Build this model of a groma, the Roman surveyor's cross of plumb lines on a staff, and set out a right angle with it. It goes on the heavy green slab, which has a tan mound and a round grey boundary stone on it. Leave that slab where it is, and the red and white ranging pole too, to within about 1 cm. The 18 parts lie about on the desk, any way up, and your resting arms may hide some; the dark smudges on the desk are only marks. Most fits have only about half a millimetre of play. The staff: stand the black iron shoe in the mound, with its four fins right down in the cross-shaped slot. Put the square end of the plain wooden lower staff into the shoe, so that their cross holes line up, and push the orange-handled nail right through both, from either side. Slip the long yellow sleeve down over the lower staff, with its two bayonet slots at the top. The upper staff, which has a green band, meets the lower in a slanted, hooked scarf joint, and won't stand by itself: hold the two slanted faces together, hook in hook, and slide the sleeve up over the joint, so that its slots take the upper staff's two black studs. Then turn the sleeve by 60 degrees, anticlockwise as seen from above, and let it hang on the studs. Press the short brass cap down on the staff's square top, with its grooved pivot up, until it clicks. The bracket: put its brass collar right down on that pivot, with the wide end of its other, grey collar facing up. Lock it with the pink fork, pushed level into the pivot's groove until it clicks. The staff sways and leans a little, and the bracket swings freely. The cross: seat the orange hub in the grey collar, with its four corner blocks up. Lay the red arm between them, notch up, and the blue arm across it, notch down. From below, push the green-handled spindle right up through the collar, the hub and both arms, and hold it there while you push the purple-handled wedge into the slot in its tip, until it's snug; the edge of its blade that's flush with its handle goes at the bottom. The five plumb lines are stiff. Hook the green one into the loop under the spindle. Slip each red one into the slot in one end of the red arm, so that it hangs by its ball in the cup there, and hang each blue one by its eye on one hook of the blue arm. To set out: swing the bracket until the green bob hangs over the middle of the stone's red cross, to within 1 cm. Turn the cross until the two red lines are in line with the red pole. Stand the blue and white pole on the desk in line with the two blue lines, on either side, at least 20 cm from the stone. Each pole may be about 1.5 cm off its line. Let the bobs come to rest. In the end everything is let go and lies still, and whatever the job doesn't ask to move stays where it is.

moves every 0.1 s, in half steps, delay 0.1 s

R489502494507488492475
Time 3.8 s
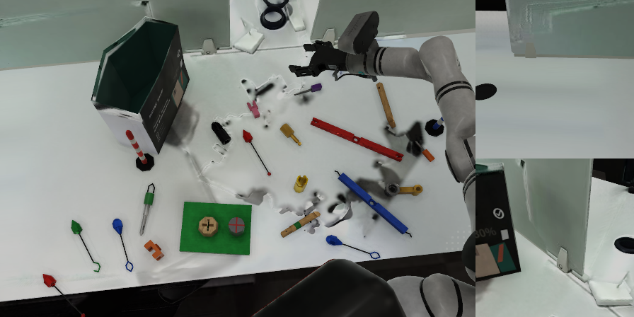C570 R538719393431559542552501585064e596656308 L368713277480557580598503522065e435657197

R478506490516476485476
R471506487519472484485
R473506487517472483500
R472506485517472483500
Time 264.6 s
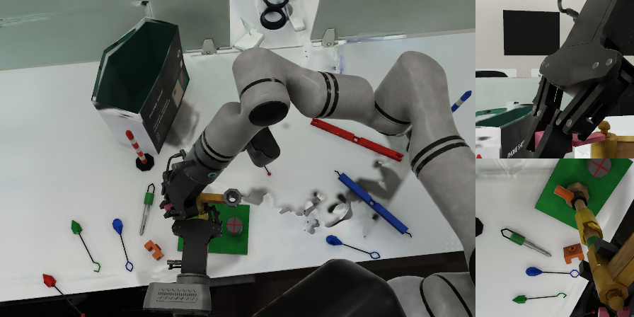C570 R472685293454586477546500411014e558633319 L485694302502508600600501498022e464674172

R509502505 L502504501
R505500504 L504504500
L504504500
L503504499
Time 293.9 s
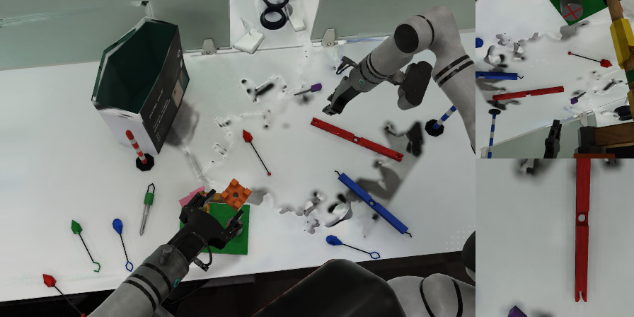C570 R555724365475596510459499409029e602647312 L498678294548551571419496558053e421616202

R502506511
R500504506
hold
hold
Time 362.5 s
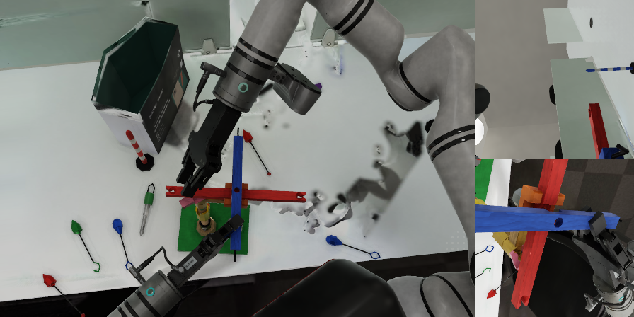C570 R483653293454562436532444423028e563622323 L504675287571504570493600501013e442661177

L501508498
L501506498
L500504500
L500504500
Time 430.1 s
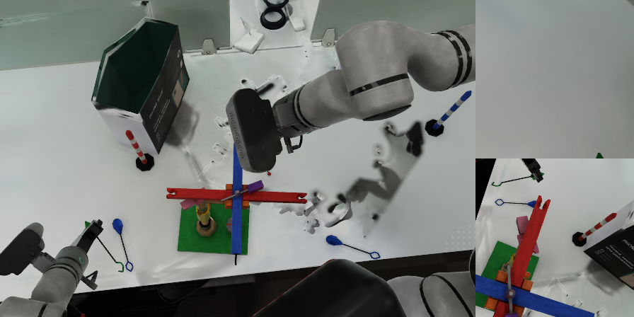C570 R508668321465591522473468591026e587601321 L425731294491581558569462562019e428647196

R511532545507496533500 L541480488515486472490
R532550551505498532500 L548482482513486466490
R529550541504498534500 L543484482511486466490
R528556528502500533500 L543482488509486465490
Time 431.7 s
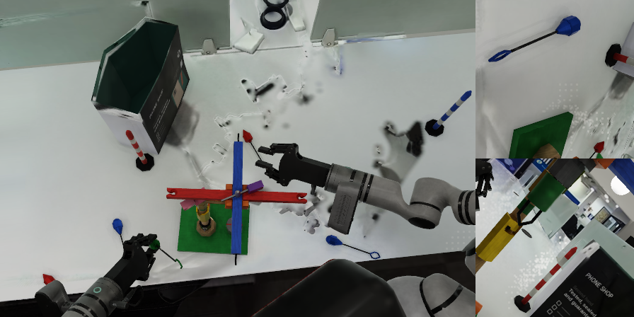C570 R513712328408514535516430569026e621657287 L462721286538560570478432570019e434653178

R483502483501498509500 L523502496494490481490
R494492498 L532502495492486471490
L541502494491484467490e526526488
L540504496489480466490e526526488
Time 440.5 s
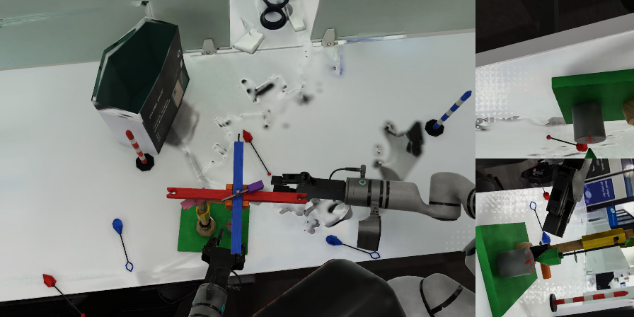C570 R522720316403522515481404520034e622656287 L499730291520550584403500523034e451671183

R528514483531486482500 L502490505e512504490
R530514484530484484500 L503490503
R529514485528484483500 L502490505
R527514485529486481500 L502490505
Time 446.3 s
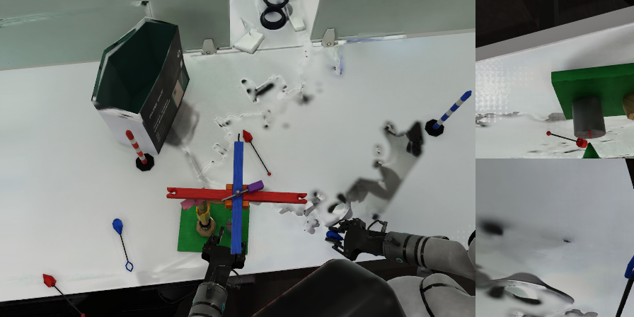C570 R555741295435570528464504407021e635644250 L499729292520549585403500523034e455672180

R516466570494526504490
R513486571494526504490
R510492559494522504490
R510492559494522504490
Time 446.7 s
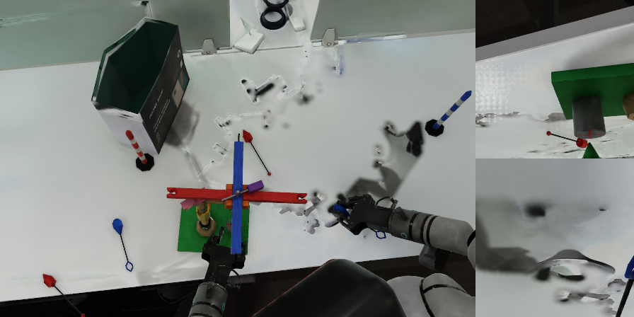C570 R558735309438570536446497416021e638639257 L499729292520549585403500523034e455672180

R513492567492526503490
R510492559495522502490
R508492557493522502490
R511492562490526505490
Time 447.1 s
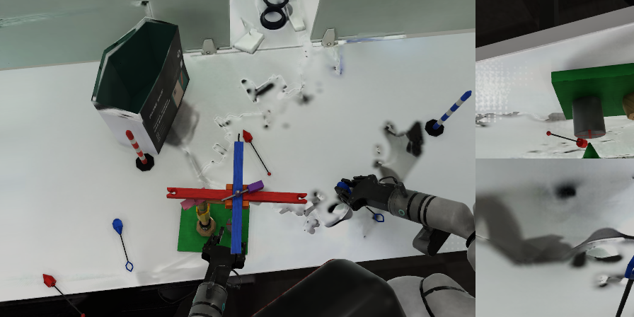C570 R560733321444571543432491427021e638639264 L499729292520549585403500523034e455672180

R511490556495520502490
R514492554493522502490
R518490565489528502490
R511490549491518501490e494474562
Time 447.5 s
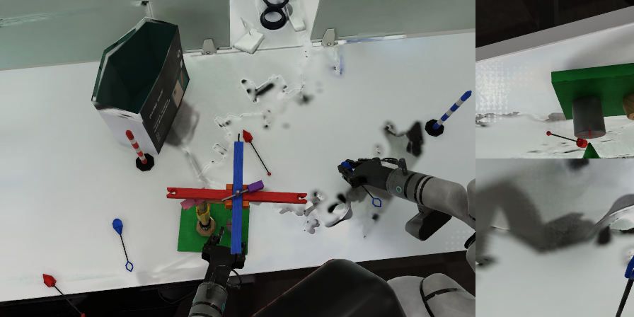C570 R563732333451572548420484442021e638637273 L499729292520549585403500523034e455672180

R511492549489520500490e487468568
R518492560487528499490
R517490567485532499490
R515494557483532500490
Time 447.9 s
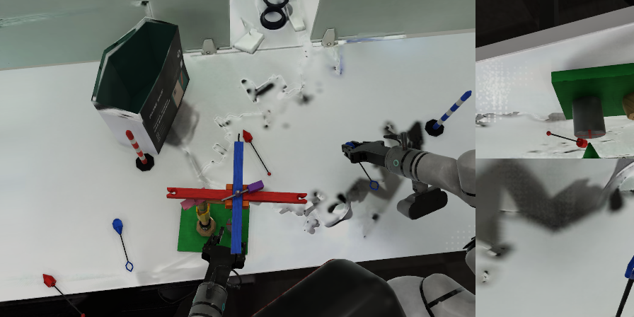C570 R566731344459577549411477462021e635631287 L499729292520549585403500523034e455672180

R510494553483532500490
R506498545483530500490
R499500536480530501490
R495502530480532501490e446466563
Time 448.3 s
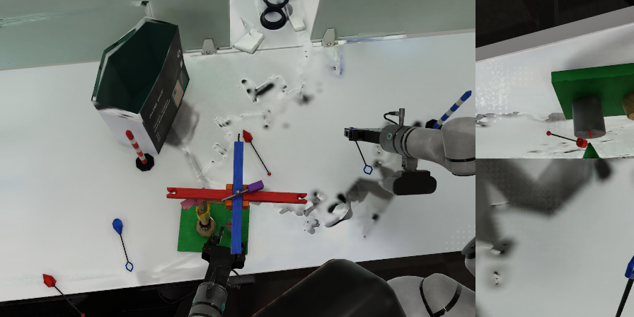C570 R568731353470584546405473488021e627624301 L499729292520549585403500523034e455672180

R484502524480530501490
R476502523480528501490
R467504513479530505490
R463506507479530505490
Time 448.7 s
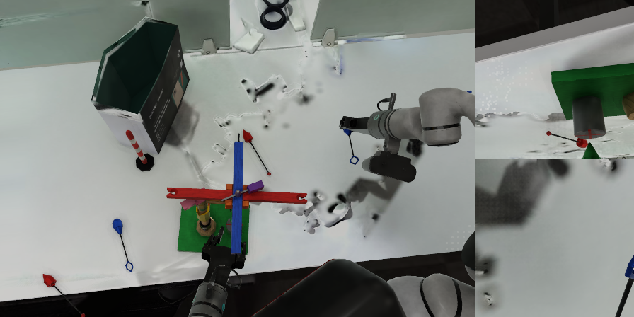C570 R566733356479590537405472515021e616619312 L499729292520549585403500523034e455672180

R456508496476528506490
R449506493476528506490
R444504489476530508490e466522515
R442504484475528510490e475532510
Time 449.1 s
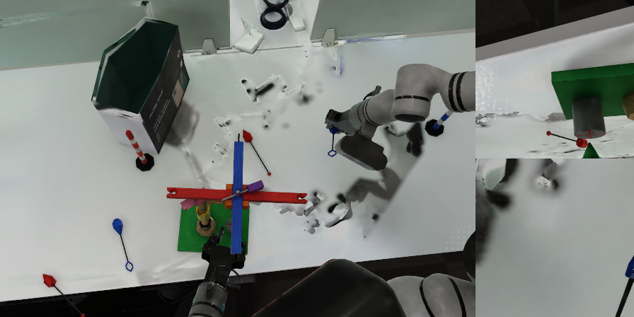C570 R557734356483595526412473539021e605618319 L499729292520549585403500523034e455672180

R443504476473528509490
R438498477473528509490
R425490478473526513490
R429490473472524513490
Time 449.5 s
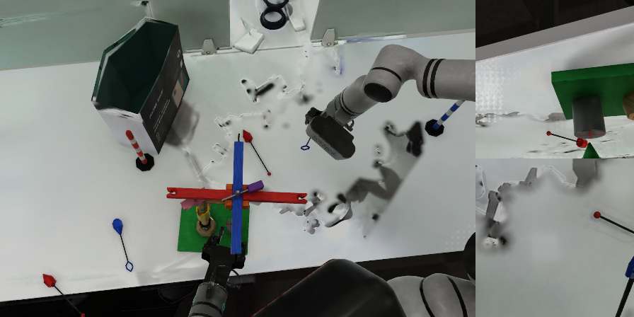C570 R545734352480597511425477562021e599623321 L499729292520549585403500523034e455672180

R456494481484514509490
R456490481486512510490
R444484479478518513490
R454486485483512511490
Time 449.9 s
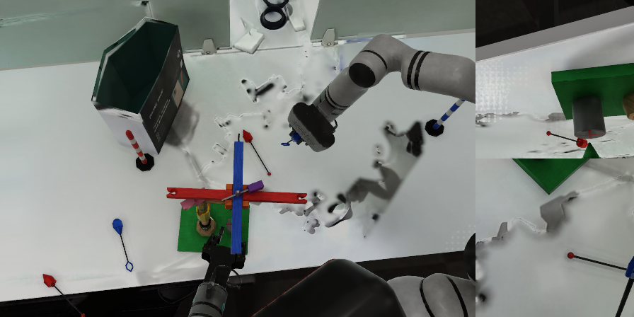C570 R535732348473596500435482574021e595626322 L499729292520549585403500523034e455672180

R458482482483512511490
R446472478477516515490
R454476485484510513490
R458472480484510515490e500520496
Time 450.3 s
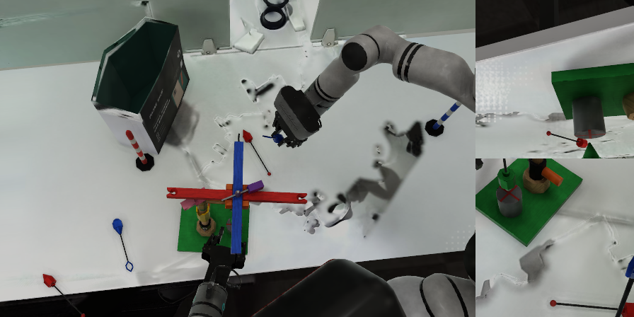C570 R525727345463593491444486582021e592629322 L499729292520549585403500523034e455672180

R447458476477514521490e502524494
R443452474474516524490
R444450472473514526490
R444444472475514527490
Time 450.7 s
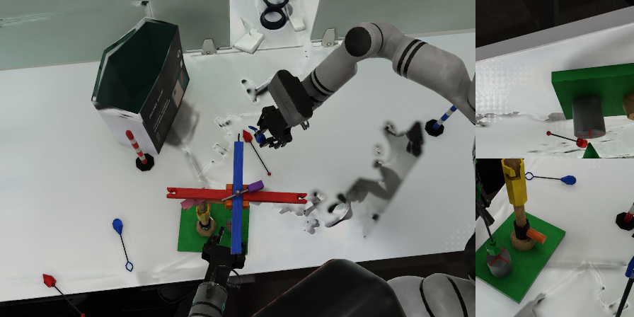C570 R513718340448583481454492589021e592632321 L499729292520549585403500523034e455672180

R446444473475514527490
R464464476483508517490
R486488480492504505490
R493494485497502503490
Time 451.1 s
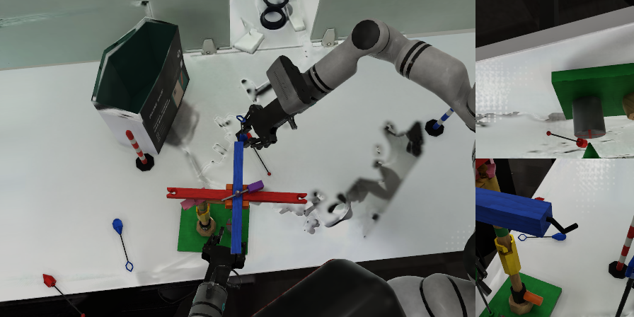C570 R504709335435571474462499592021e593635320 L499729292520549585403500523034e455672180

R495494490
R497494492499502504490
R495494492
R495494492497502503490
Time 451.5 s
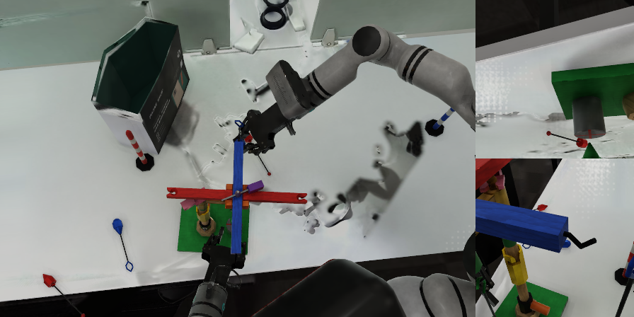C570 R503708332433570473463500593021e595635320 L499729292520549585403500523034e455672180

R498496495
hold
hold
hold
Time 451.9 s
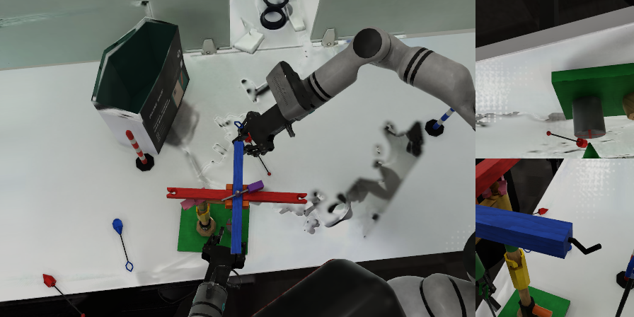C570 R503708331432569473463500593021e595636319 L499729292520549585403500523034e455672180

hold
R499498491
R500496483502498501490
R503498482
R503502486
R504504484
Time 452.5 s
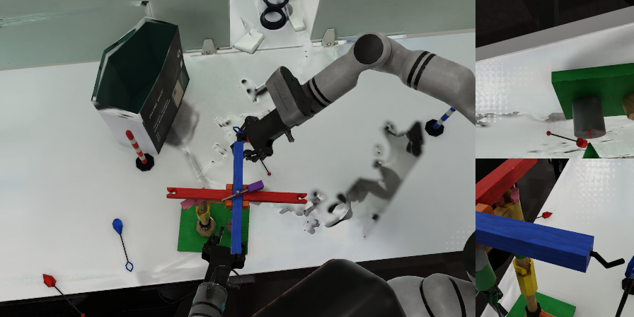C570 R502706328432568473462500593021e597635319 L499729292520549585403500523034e455672180

R503504486
R505504493
R503508497
R504514495
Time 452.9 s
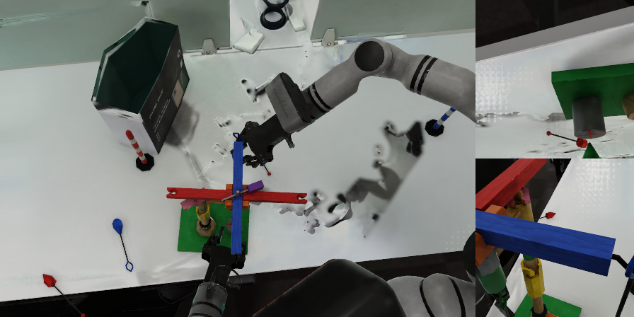C570 R502707325432568473462500593021e599635318 L499729292520549585403500523034e455672180

R504516495
R501518496
R500512500
R502508501
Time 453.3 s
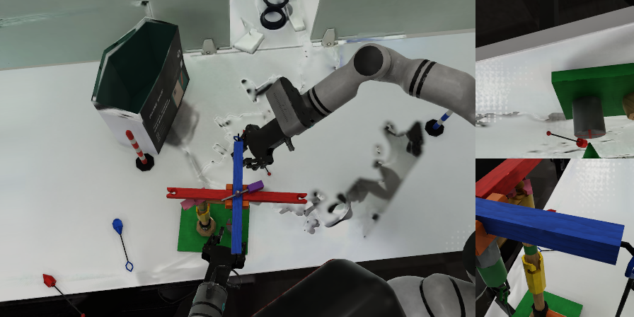C570 R502709325432568473462500593021e599636318 L499729292520549585403500523034e455672180

R502504501
hold
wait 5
R501500498500500500515
R501500498500500500515
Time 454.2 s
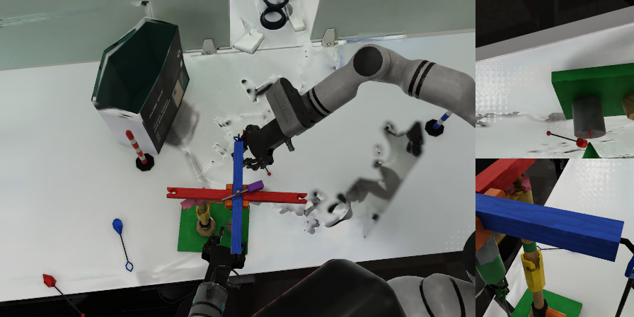C570 R502710325432568473463500593021e599637318 L499729292520549585403500523034e455672180

R500500500500500500512
hold
hold
hold
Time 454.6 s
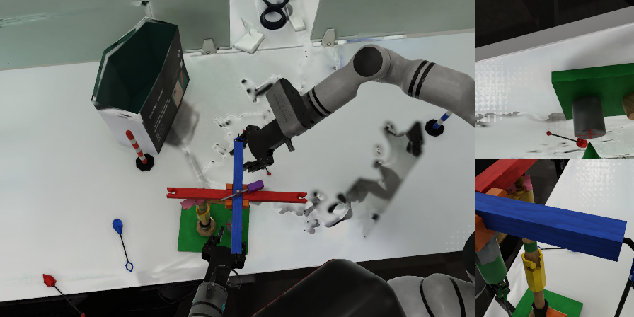C570 R502710325432568473462500593034e599636318 L499729292520549585403500523034e455672180

R515486506
R528472511
R532466517
R533466515
R520478510 L475500486505512510500
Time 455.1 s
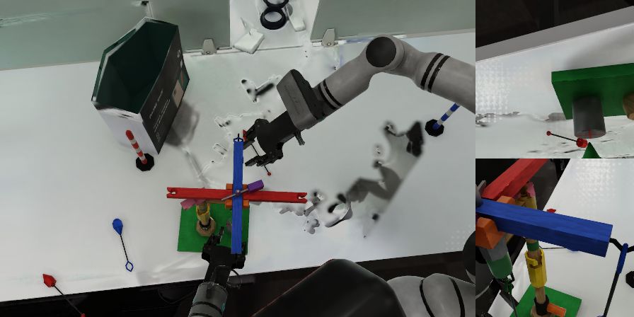C570 R507705327432568473462500593034e602634318 L499729292520549585403500523034e455671179

R507492505 L452500473507522520500
L432508466507524526500
L436506465509526527500
L437506463507528526500
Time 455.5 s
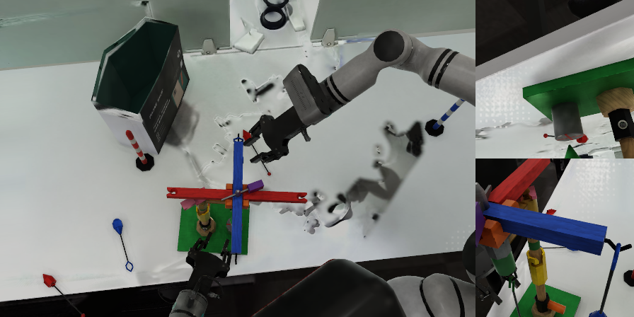C570 R509704327432569473462500593034e604632317 L491727287527547584408485537034e449666175

L438508461505526526500
L437508463505526527500
L441510465502526524500
L440510466501526526500
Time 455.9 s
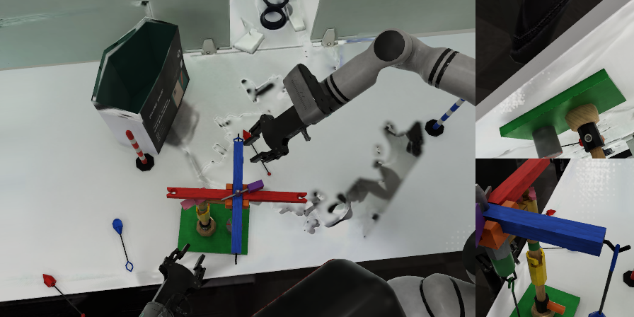C570 R509703327432568473462500593034e604632317 L480728281534548581420469552034e445661170

L439508470500528528500
L440508471496528526500
L438508472496526526500e476476508
L440508473496526528500e480478507
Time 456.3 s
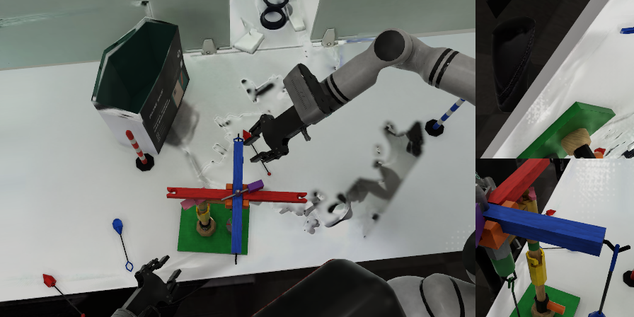C570 R509703327432568473463500593034e604632317 L467730274540556573442455567034e438654171

L440512471494526528500
L440510473494526528500
L437510474494524528500
L441510475492524527500
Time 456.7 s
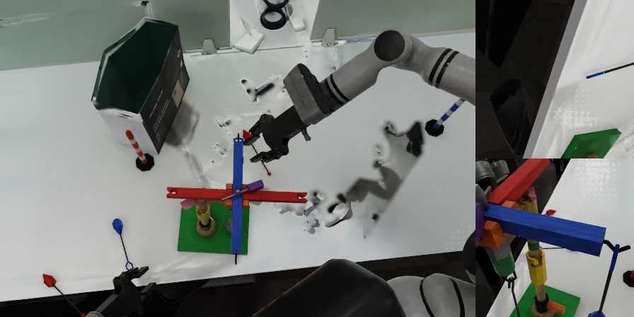C570 R509703327432568473463500593034e604632317 L456732268541567562465448578034e433649174

L439510475491524529500
L441510475493524529500
L441512475491524529500
L440512477491524529500
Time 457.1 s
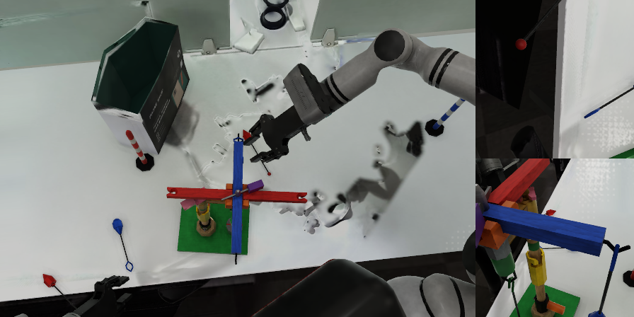C570 R509703327432568473463500593034e604632317 L444734263537577552490448585034e429643178

L441510480491524529500
L443512481491522531500
L444512483491522531500e492486516
L447510488491522531500e494490517
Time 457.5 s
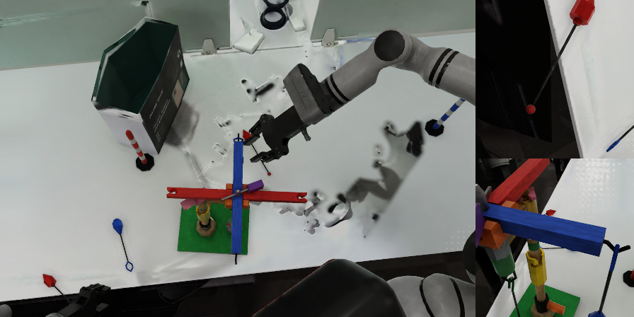C570 R509703327432568473463500593034e604632317 L433737259527587540516455588034e426638182

L450512492491522529500
L453514493491522529500
L450512496491520531500
L454512502490520532500
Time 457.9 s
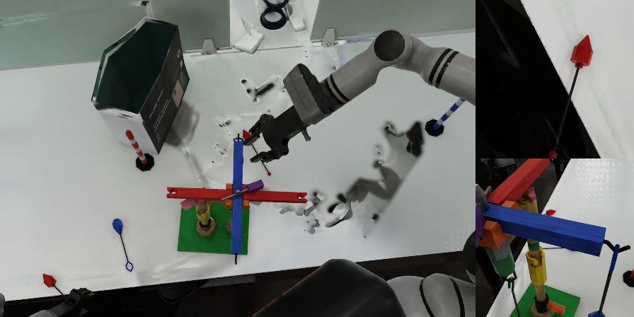C570 R509703327432568473463500593034e604632317 L424740256515594532535465587034e424636186

L459512508491520531500
L476504508495514518500
L483504511496512516500
L478510507493512519500
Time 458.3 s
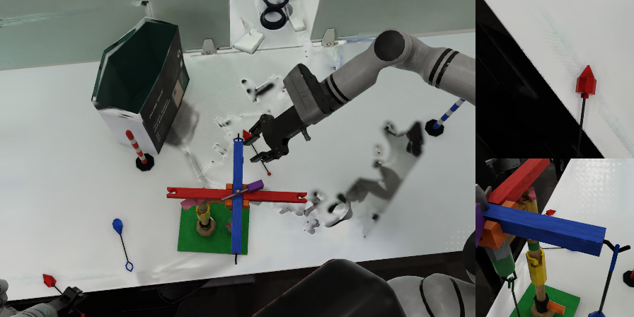C570 R509703327432568473463500593034e604632317 L416743256499597524552480583034e423634192

L481508510495514519500
L489504507498508512500
L492504505497508507500
L487506506496508509500
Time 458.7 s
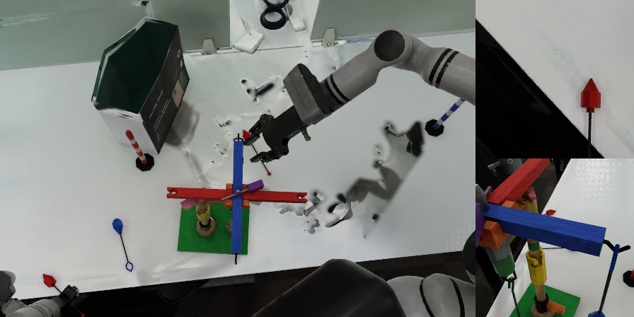C570 R509703327432568473463500593034e604632317 L413744257491597521559489580034e423635196

L485506505496506511500
L486506503495506513500
L485506505495508513500
L492504503497508507500
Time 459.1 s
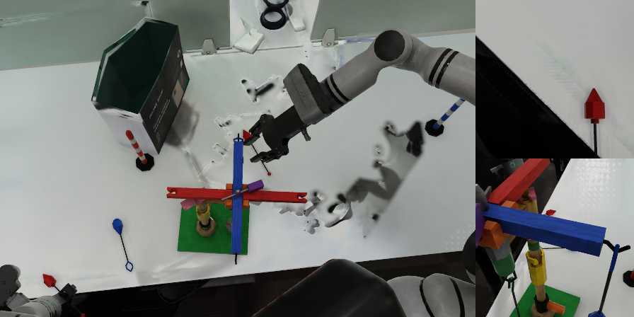C570 R509703327432568473463500593034e604632317 L410746258483597518563496577034e424635199

L497500503
L496500500
L496500500
L496500500
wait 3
L475498520
L461496536499498502500
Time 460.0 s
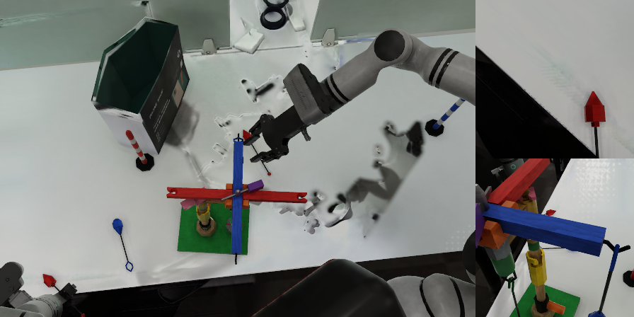C570 R509703327432568473463500593034e604632317 L408746258482597517566499576034e424636201

L462494543
L482498532
L487510518
L488518515
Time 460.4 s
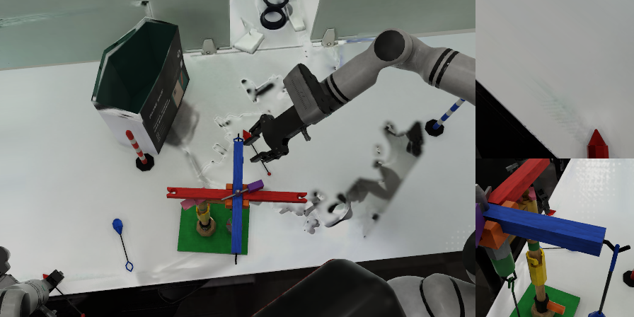C570 R509703327432568473463500593034e604632317 L401746265481597517565499576034e426637207

L492518514
L495514513
L496510511
L496508511
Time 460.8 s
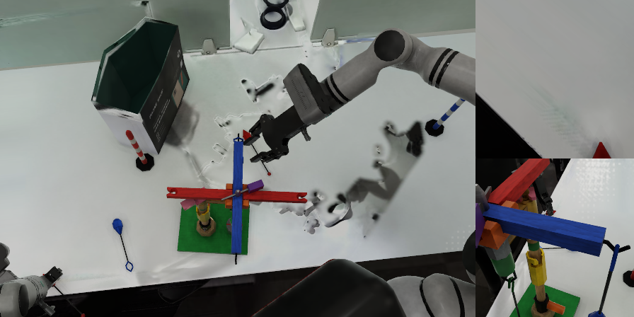C570 R509703327432568473463500593034e604632317 L399750267481597517565500576034e428641210

L498510510500498500494
L500512506500498500494
L500512506500500500495
L499506504500500500470
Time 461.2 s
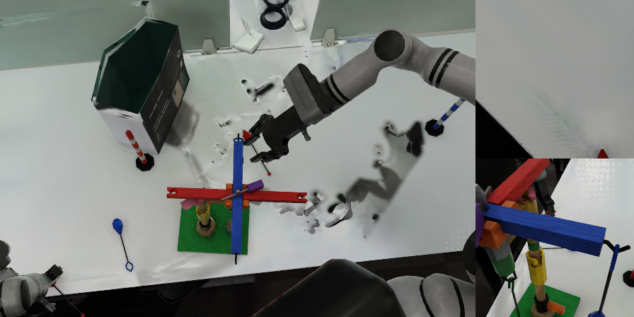C570 R509703327432568473463500593034e604632317 L398752268481597516564500577029e429643212

L500500504502500501471
L501500503502500501482
L502500501500500500482
L497500497500500500482
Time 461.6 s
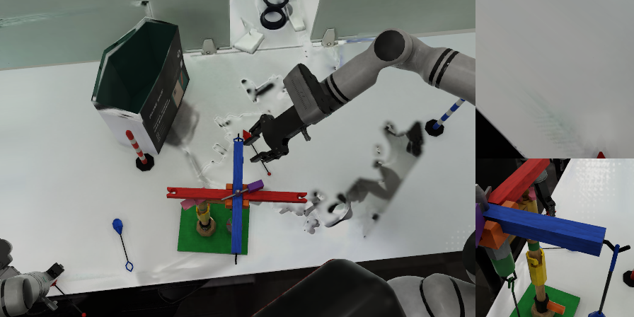C570 R509703327432568473463500593034e604632317 L398752269480597517564499577019e429643213

hold
hold
hold
hold
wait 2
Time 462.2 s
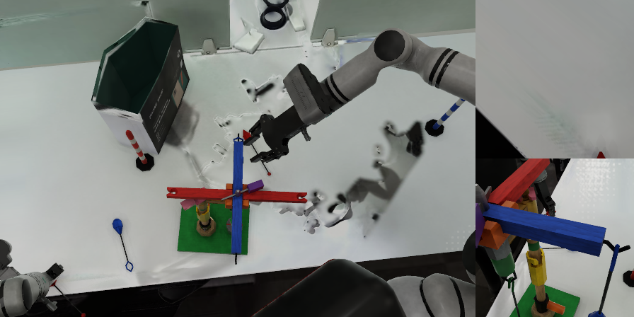C570 R509703327432568473463500593034e604632317 L398752269480596518565499576019e429643212

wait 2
R505472504512498507500 L503462499
R510442508526494516500 L502424501
R513434516532494518500 L505406510501494492490
R513440516530496518500 L519408518501486481490
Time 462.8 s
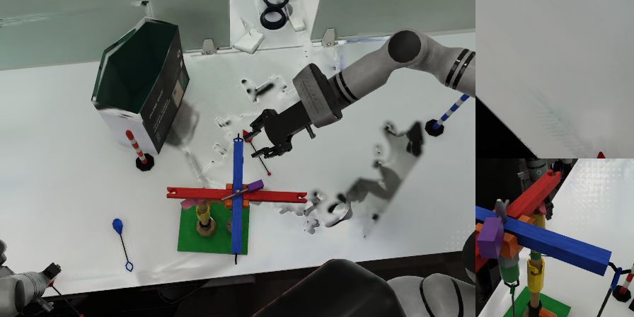C570 R510695328428566479460485590034e610629315 L400743268482597517563498577019e426637210

R506442513527496519500 L536426524504482474490
R502446511527496519500e537506469 L542444525504480472490
R496448509529496520500e532516472 L541456522502480471490
R493454508529494520500 L544456525503480469490
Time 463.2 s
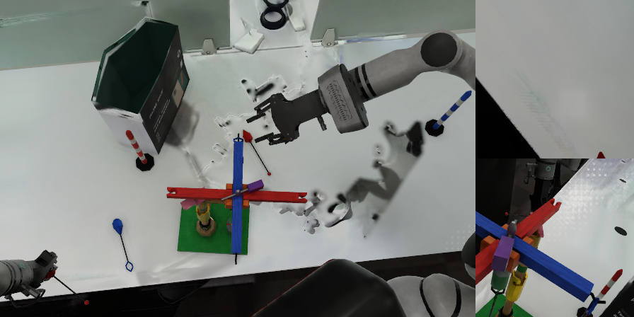C570 R510682331419558489460460582034e619628309 L407729271499599517551486585019e424630211

R486458508527494519500 L548460527501480468490
R482460508527494519500 L550464526501480468490e509508523
R476462506527492519500 L551464528503480469490e509510521
R472466506527492519500 L551468524503480469490
